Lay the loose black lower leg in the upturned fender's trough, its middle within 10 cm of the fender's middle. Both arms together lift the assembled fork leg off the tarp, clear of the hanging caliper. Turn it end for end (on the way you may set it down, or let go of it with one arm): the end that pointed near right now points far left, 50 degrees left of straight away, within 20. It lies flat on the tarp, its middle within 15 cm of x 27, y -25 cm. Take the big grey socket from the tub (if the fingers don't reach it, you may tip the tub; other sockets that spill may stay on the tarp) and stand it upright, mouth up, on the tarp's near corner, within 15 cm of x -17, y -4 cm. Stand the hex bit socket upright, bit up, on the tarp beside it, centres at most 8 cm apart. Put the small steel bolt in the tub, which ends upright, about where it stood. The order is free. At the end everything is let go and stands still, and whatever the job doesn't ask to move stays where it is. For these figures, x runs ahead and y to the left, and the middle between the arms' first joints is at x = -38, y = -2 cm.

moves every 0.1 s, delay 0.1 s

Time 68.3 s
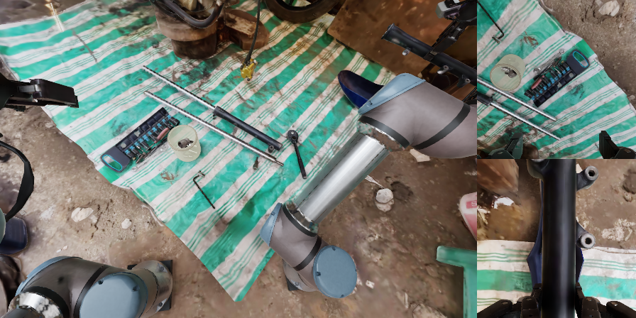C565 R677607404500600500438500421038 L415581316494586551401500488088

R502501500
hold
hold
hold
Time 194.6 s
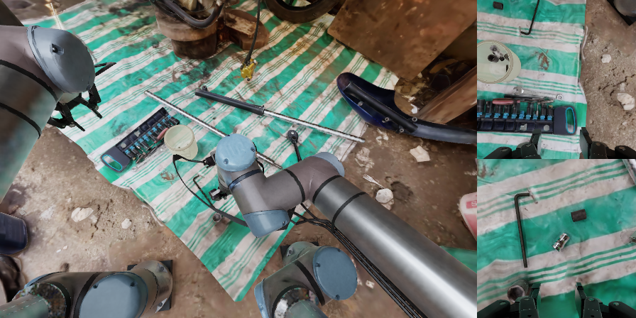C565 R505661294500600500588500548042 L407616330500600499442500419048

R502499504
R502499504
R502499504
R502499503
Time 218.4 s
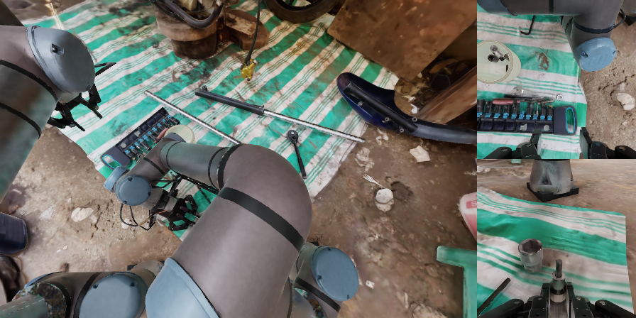C565 R478688273572562468459500409021 L407616330500600499442500419048

R500502500
R500503500
R500503500
R500503500
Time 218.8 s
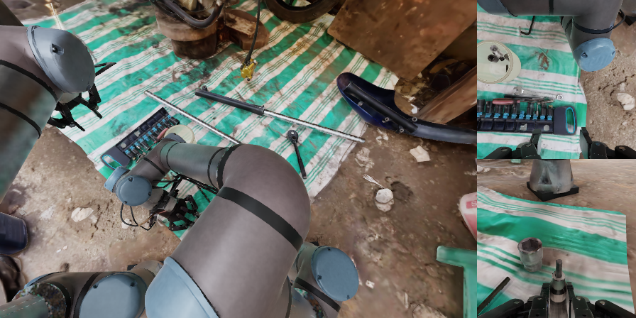C565 R478689273572562468459500409021 L407616330500600499442500419048

R500503500
R500503500
R500503500
R500503500
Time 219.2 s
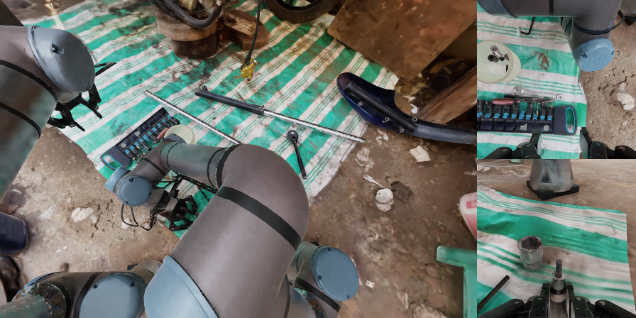C565 R478689273572562468459500409021 L407616330500600499442500419048

R500500500
hold
R500499500
R500498500
R499497500
R499496500
R499495500
R499495500
R499496501500500500518
R499496501500500500518
R499497501500500500518
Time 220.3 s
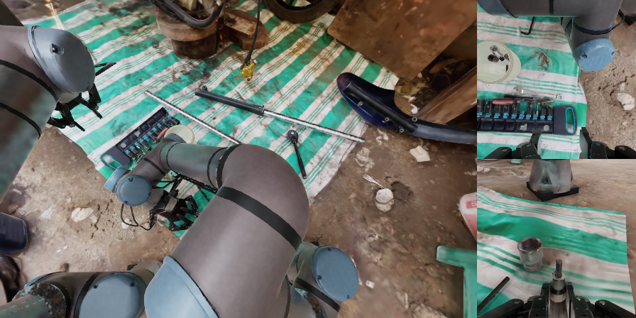C565 R478689273572561468459500409021 L407616330500600499442500419048

R499497500500500500518
R499498500500500500511
hold
R491492504
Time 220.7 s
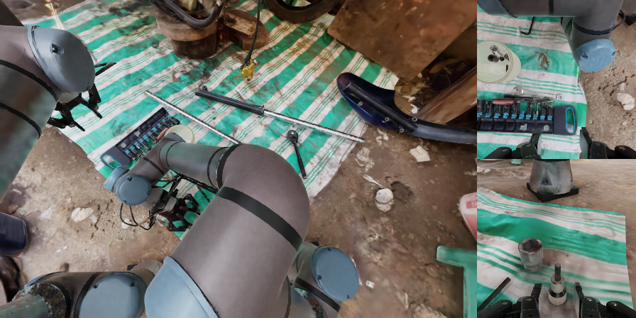C565 R478688273572561468459500409038 L407616330500600499442500419048

R482486507
R483468518
R486454527
R502442535500500500504
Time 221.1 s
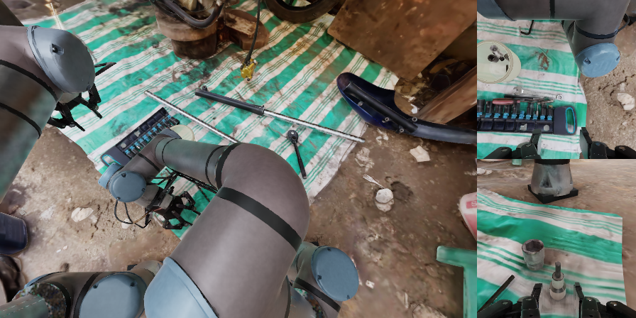C565 R475684275572561468459500409038 L407616330500600499442500419048

R517433541
R530428544500500500507
R527445534500500500507
R531444535
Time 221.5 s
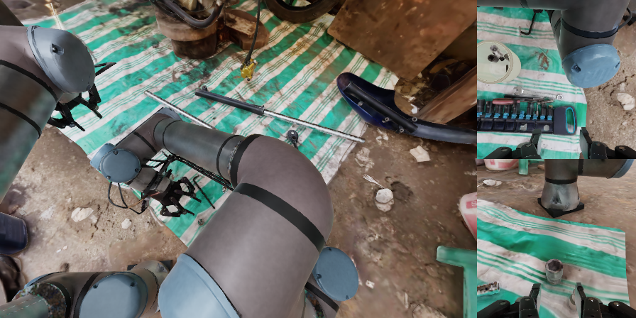C565 R477669284572561468459500409042 L407616330500600499442500419048

R534443535500500500506
R538437539
R531450531
R522465522
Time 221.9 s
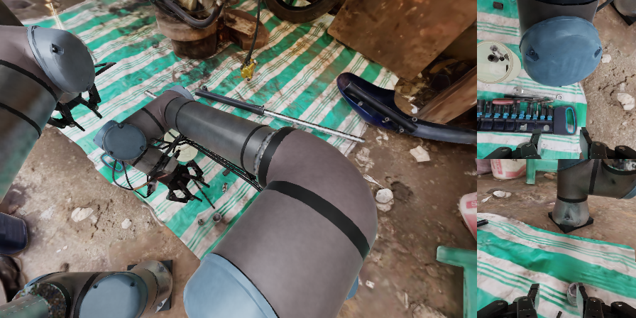C565 R485655293572562468459500409046 L407616330500600499442500419048

R513480513
R506490507
R503497503
hold
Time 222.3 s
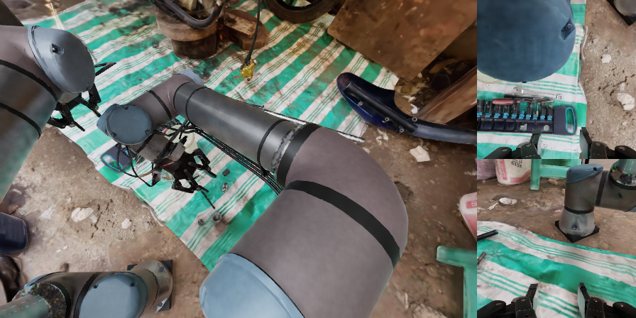C565 R490647297572561468459500409048 L407616330500600499442500419048

R498503498
R497504498
R497504497
R498504497
R498504498
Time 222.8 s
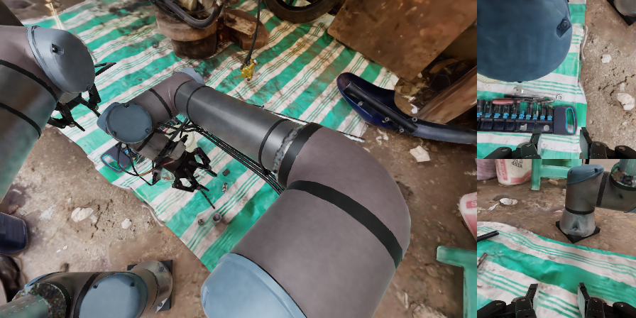C565 R490647297572562468459500409048 L407616330500600499442500419048

R499502499
hold
hold
hold
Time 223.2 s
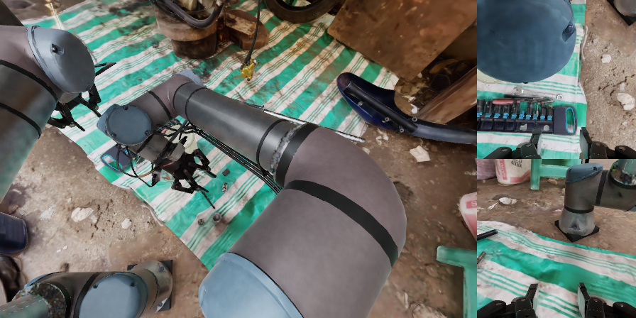C565 R489648297572561468459500409048 L407616330500600499442500419048

hold
hold
hold
hold
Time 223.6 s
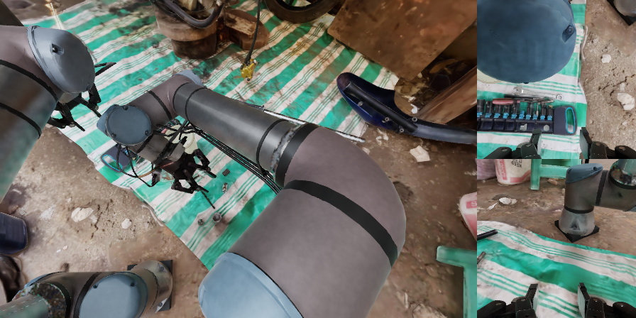C565 R489648297572561468459500409048 L407616330500600499442500419048

hold
hold
hold
hold
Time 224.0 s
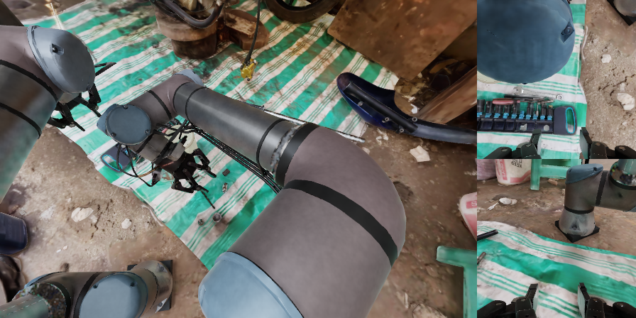C565 R489648297572561468459500409048 L407616330500600499442500419048

hold
hold
hold
hold
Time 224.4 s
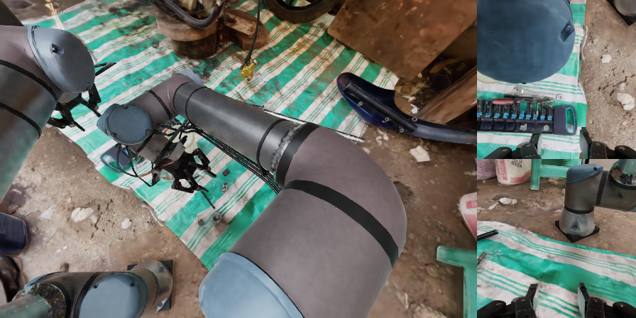C565 R489648297572561468459500409048 L407616330500600499442500419048

done
